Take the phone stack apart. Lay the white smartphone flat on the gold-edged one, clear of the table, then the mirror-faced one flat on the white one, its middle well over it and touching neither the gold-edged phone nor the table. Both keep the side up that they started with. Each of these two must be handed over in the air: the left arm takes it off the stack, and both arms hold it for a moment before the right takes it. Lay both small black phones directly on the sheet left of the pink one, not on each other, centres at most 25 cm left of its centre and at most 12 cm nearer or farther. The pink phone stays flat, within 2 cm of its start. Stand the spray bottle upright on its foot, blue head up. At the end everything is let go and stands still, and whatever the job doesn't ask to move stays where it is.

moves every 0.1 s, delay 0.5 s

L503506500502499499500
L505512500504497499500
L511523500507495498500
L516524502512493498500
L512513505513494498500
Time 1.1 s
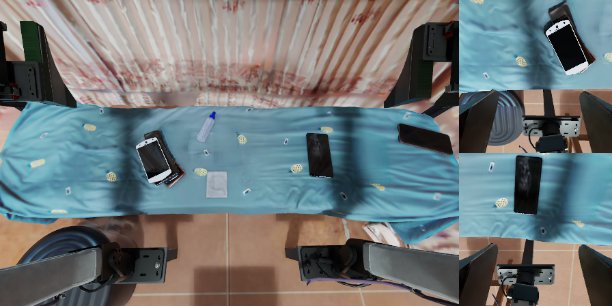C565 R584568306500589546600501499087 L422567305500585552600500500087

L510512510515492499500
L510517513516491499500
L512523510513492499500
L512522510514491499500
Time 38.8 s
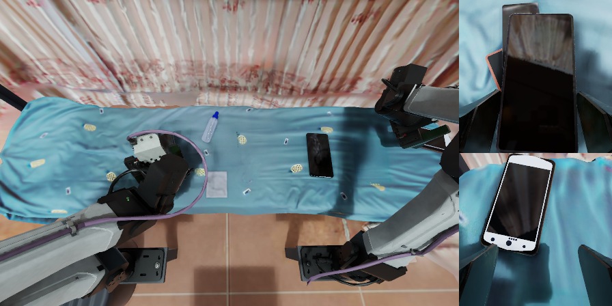C565 R642626321591541492492497400086 L453632306476546585596499528080

R460485501503481500500 L526475510508517492490
R459485501503481500500 L527474511508517492490
R457487499503480500500 L528473511509518492490
R458490498502481500500 L527471511509518491490
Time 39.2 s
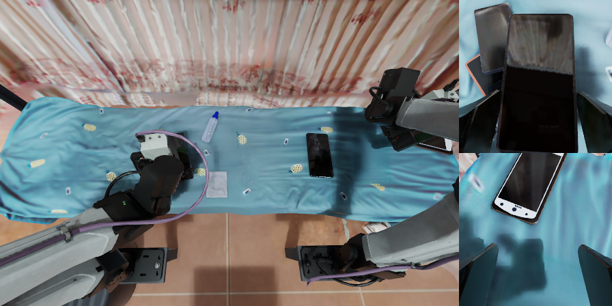C565 R632622321591541507508499400086 L458631306489547587599499513080

R457490498502480500500 L529469511510519491490
R456491498502480500500 L530468511510519491490
R458493496502481500500 L530467511510518490490
R457494496502481501500 L531466512510519490490
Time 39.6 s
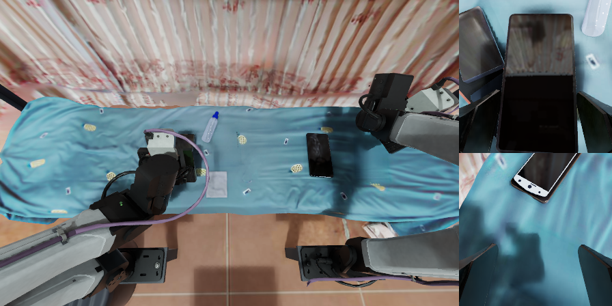C565 R620618320588541524527499404086 L463632306503550587600500497080

R456495495502481501500 L532464514511520490490
R459497495501482501500 L532462515511519490490
R457500493500481500500 L535460516512520489490
R456502491499480500500 L537459517512521489490
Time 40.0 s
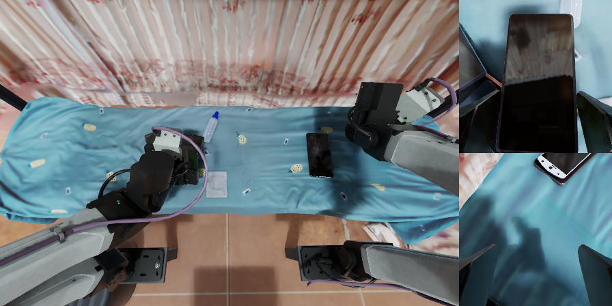C565 R606614318581541543547499412086 L468632305519552583598499478080

R459504490498481500500 L536458517512520489490
R459504490499481500500 L537457517513520489490
R458505490498481500500 L537456517513521489490
R460507490498482500500 L535457517513520490490
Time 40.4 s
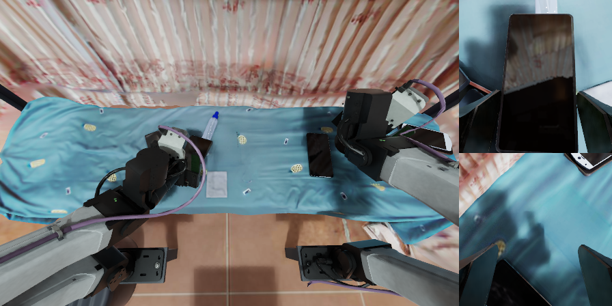C565 R593612318572539558562502422086 L472632304532554578593497464080

R459506490498482500500 L535457517513521490490
R458506488498481500500 L536458516512522490490
R461506488498482500500 L534460515512520490490
R460506488498481500500 L534461514512521490490
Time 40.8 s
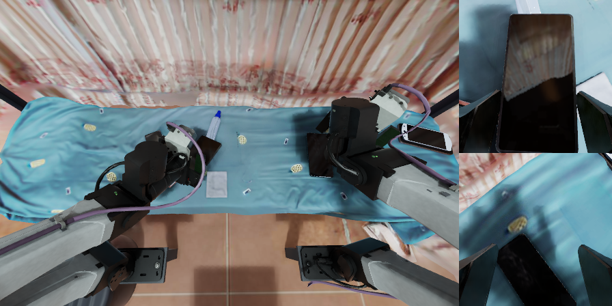C565 R580611316559539570576502435086 L477632304545555570586494449080

R459506488498480499500 L535462512511523490490
R463507489498482499500 L532462513511521490490
R466506490499480499500 L533462512511523490490
R467505491499477500500 L533465509510525491490
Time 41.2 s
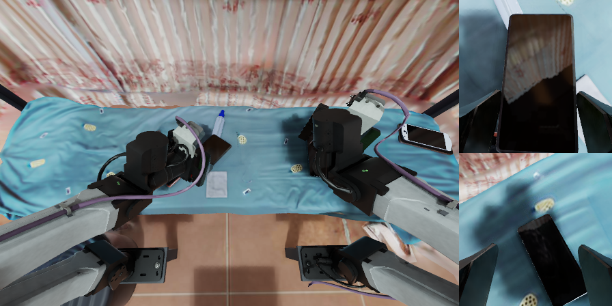C565 R569611315547539579586502448086 L482630305556554563578493437080

R469504492500474501500 L533468508509528492490
R469500495502471502500 L532470505509529492490
R470498497502470502500 L531472503508530492490
R470498498503469502500 L530473501507531493490
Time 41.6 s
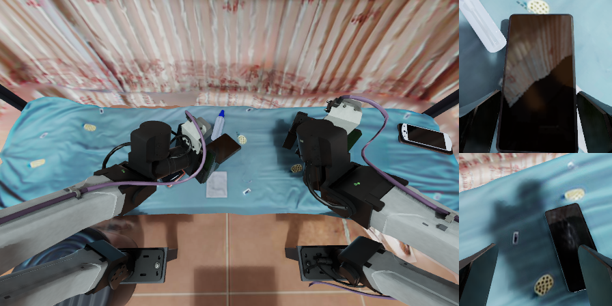C565 R556612313531541586594500466086 L488628306568552552564491424080

R470496499503468502500 L529474500507531493490
R470497497503468502500 L528475499506531493490
R469495497504467503500 L527477496505531493490
R468495496504467503500 L526479495504531493490
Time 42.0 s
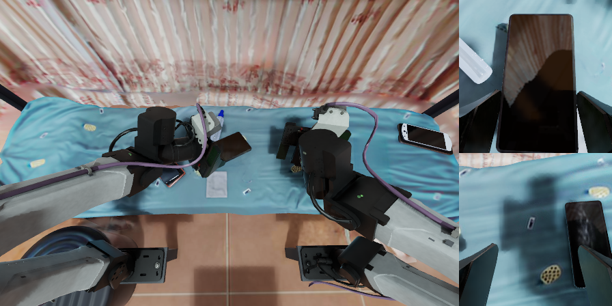C565 R549613310510543590599498490086 L495626308579550536545491411080

R467495495504466503500 L524480493503531493490
R466494494505465503500 L524481491502531492490
R466493493505465504500 L523481489501531492490
R466493493505465504500 L523482486500531492490
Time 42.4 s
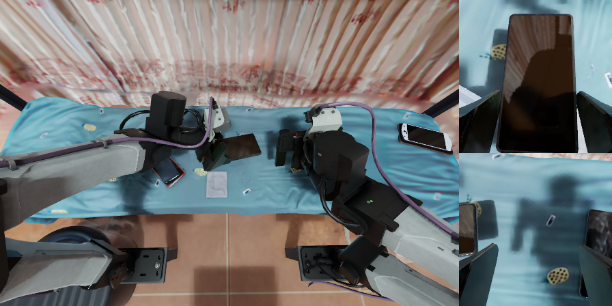C565 R544614311487545588599499515086 L501625309586549515521493403080

R467494493505467503500 L521482484499530493490
R469492494505469503500 L519482481498527493490
R471487496507473504500 L517482478497524493490
R477483499508480505500 L513482477495517492490
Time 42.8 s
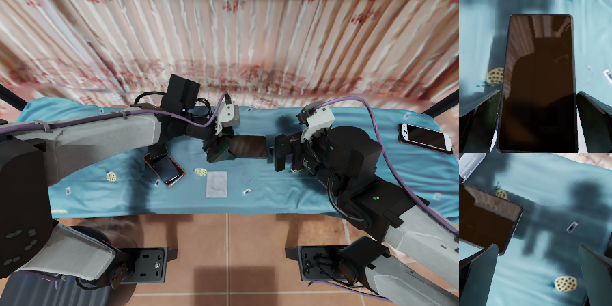C565 R538614310464546581591500541086 L506625312587549495496495400080

R479482500508481505500 L512482479494515492490
R480482501508482504500 L513481481494515493490
R480483501507481504500 L517480485494516492490
R480484500507481504500 L516480483494516492490
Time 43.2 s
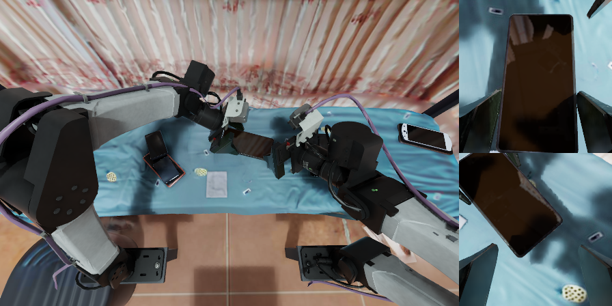C565 R533617308445549568579503562086 L510625313583550476473499404080

R484486499506485504500 L511480479492512493490
R487488499506489504500 L508480478492507493490
R490488499505492503500 L507479480491504493490
R491489500505494503500 L508478483492502493490
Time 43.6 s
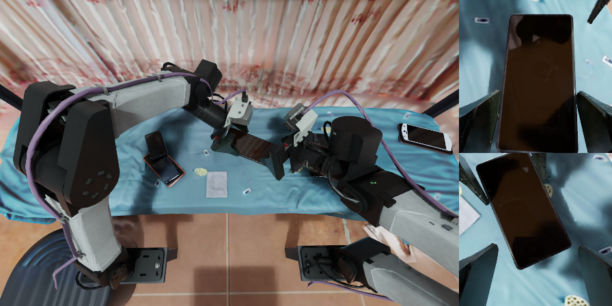C565 R529616308436547560570503572086 L512625313579551466461500408080

R492489501505494503500 L508478484492502493490
R492490500505495503500 L509478486492502493490
R493490501504496503500 L509479488493501493490
R495492502504497502500 L508482492495501494490
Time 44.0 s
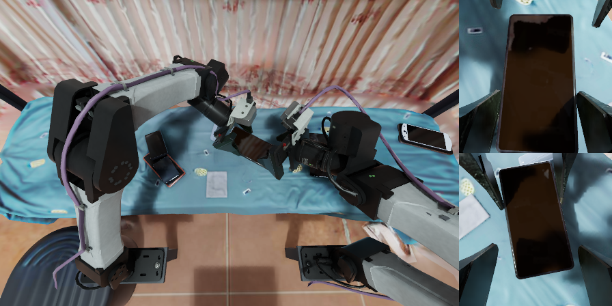C565 R527615308430546555563503577086 L513626312576551460453500412080

R497494502503498502500 L505488494496500495490
R498496502 L502491497498500497490
L501494500
L500496501
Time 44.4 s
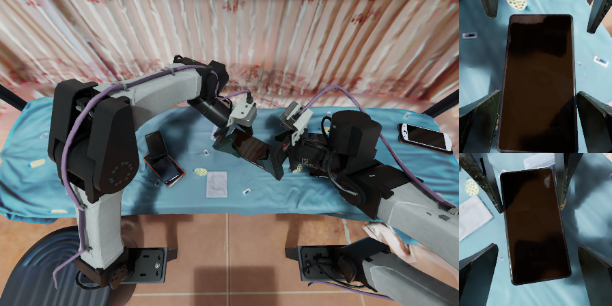C565 R526614308428544554561503579086 L514623310577548457452498412080

L500497502
L500499502
hold
hold
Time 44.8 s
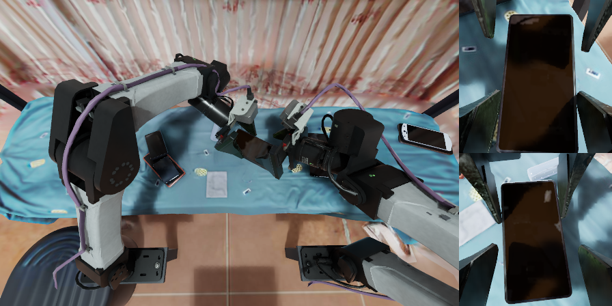C565 R524612308426541553559501581086 L515621308578543455452496413080

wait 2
R498501499499496499500 L502499501501504500490
R495501498500492499500 L505499501501508500490
R495501498500492499500 L504503500500507500490
R497503495499494500500 L499516493496505503490
R498505493498496500500 L496521488493503505490
R499505494498497499500 L497518491494502504490
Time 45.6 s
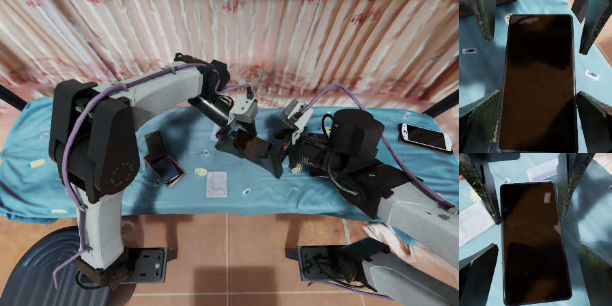C565 R525612308426541553559501581086 L515620308578543455451497413080

R499505494498498499500 L498518493494501504490
R500505495498498499500 L498518494495501504490
R500505495497499499500 L498516495495500504490
R500505495 L498510496497500503490
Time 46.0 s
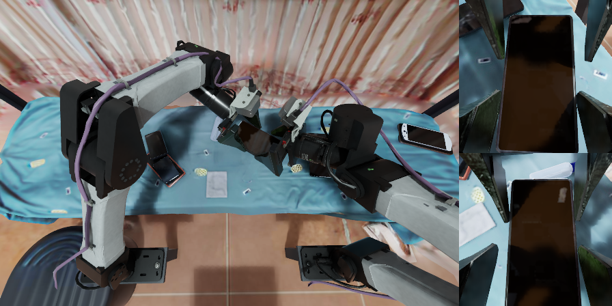C565 R523611310423539550555500584086 L517616310577543453447504415080

R500504497 L498505497
R500502498 L498504498
L498504498
L498503498
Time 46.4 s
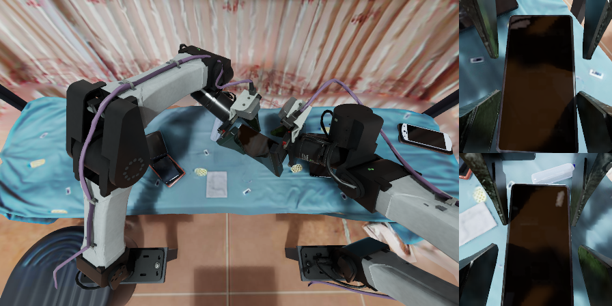C565 R523612309422540549553500585086 L516619309576542451446500416080

L498503499
hold
hold
hold
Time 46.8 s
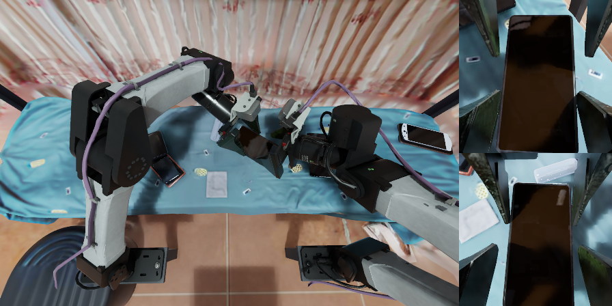C565 R523613308423541548553502585086 L516619309576542450446499416080

hold
hold
hold
R500502501
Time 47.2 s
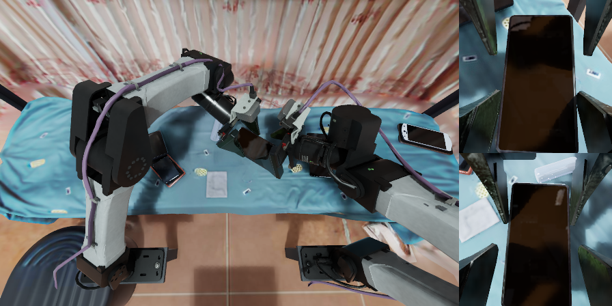C565 R523613308423541548553502585086 L516620308575542450446498416080

R500505501498500500500
R500509501497500499500
R500512500496500499500
R500508500
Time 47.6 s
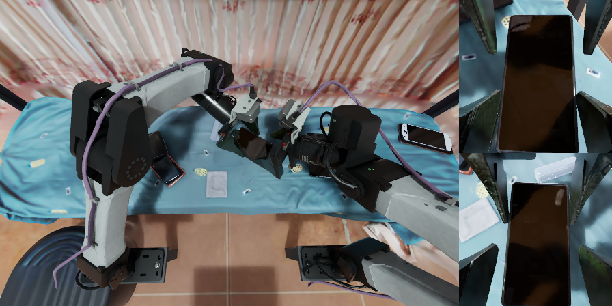C565 R523613308423542548553502585086 L516620308575543450446497416080

R500507500498500499500
R499508500497500499500
R499509500497500499500
R500510500497500499500
R501509500497500499500
R501507501
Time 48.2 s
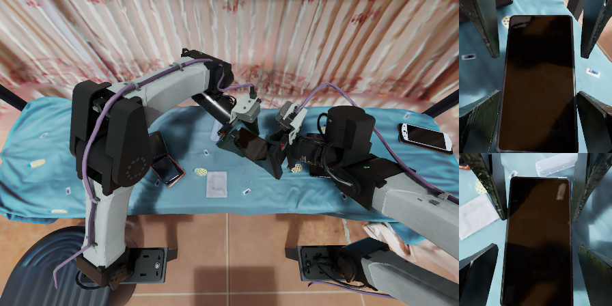C565 R523616308423544547553504584086 L516620308575543450446497416080

R500505500
R499503500
hold
hold
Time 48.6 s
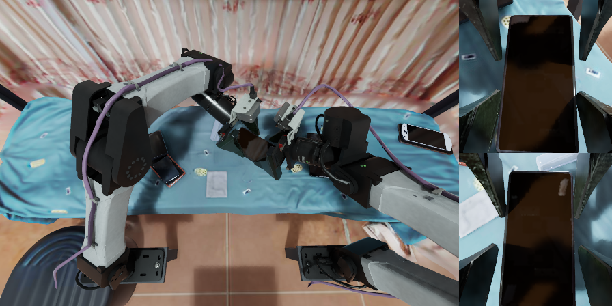C565 R523618308424546545553506584086 L516620308575543450446497416080

hold
hold
hold
hold
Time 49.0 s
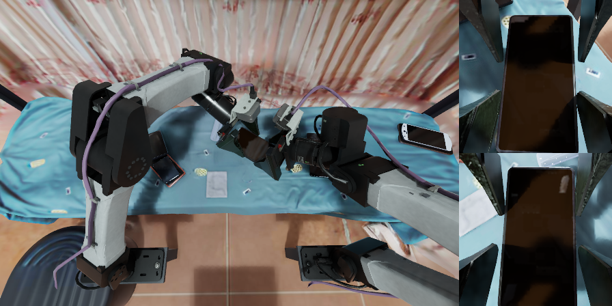C565 R523619308424547545554507584086 L516620308575543450446497416080

hold
R500499501501500500472
R500499501501500500472
R500499500500500501479
R500499500500500501479
R499499500500500501479
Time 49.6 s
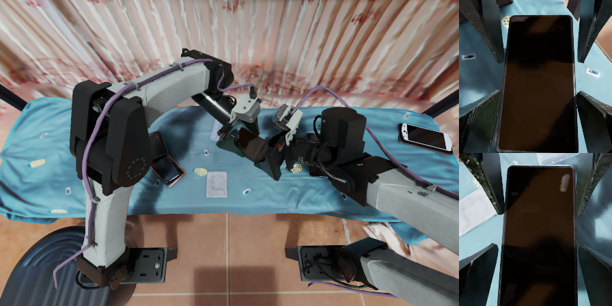C565 R524620308424547544554507584086 L516620308575543450446497416080

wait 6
L501499501500500499514
L501499501500500499507
L501499501500500499506
hold
R500498500
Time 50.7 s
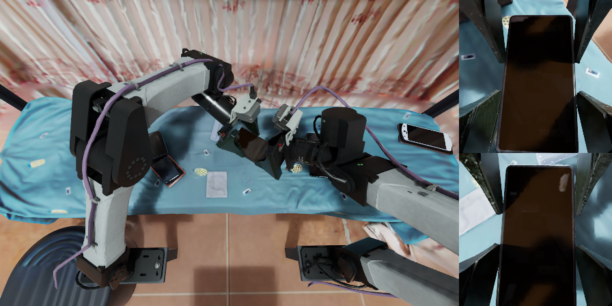C565 R524620308424548544554507584080 L516620308575543450446497416080

R500498500
R500498500
hold
hold
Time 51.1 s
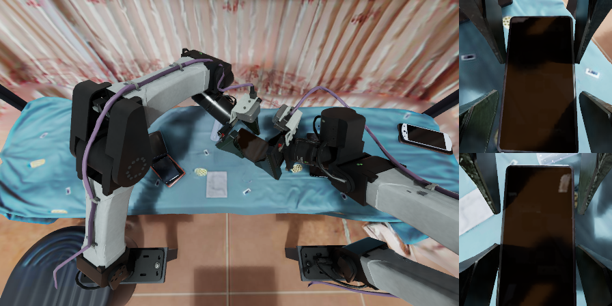C565 R523620308424548544553508584080 L516620308575542450446497416086

hold
L500497500501500500500
L500494500502500500500
L499485500504500498500
L499476501506500497500
R508499501500505500490 L492474502507495497500
R515499502500509500490 L487472502507491498500
R530499504501516499490 L479476503506485499500
R542498508501522499490 L475484510504479500500
R538499509501521498490 L479493512503481501500
R540501510500521498490 L482496515503481502500
R543504508498520497490 L483497516504481502500
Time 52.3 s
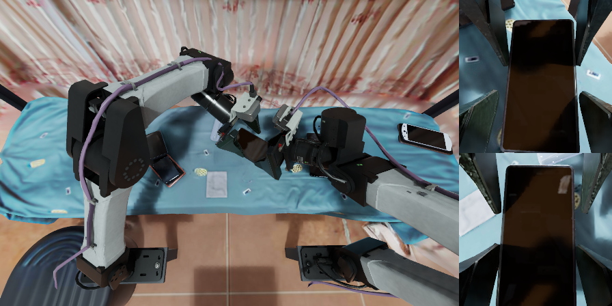C565 R524620307424547545554509583080 L515617307577543452447500415086

R549505508498521497490 L479498514504481503500
R551505507497522497490 L476495516505479503500
R551507504496522498490 L476495517505478503500
R549509502495521498490 L476496516505479504500
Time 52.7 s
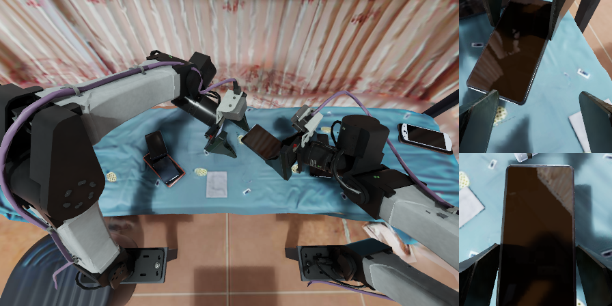C565 R534618308432545558567508574080 L509613307584542466462500407086

R549510501495521498490 L476497518504478504500
R549510501495521498490 L475499518504477504500
R548510501495520498490 L475500517504477504500
R549509501496521498490 L474499517504477503500
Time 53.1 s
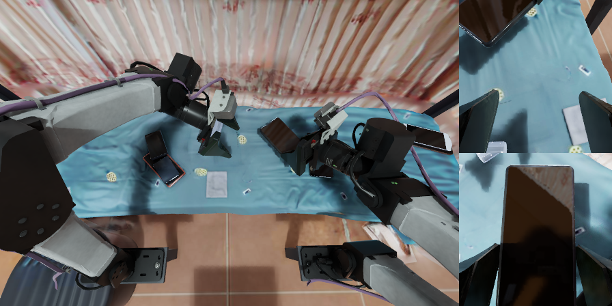C565 R548617311444544571580507559080 L503613307588543480479497402086

R550509501496521498490 L474499519505477503500
R548509500496520498490 L474499518505477503500
R550509501496521499490 L473500518505476503500
R551509502496521499490 L473500518505476503500
